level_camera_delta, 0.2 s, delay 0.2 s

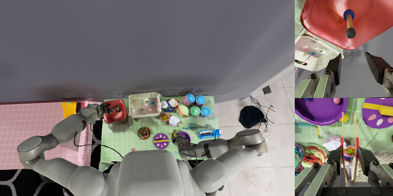R 189 1357 225, -13 86 50, -97 -1 -24, 30. L -282 1282 428, 30 83 47, -84 0 53, 41. Camera 1486, -1 93 36, 100 1 0

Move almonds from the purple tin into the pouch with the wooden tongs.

R518503497499514500498 L500500500500500500501
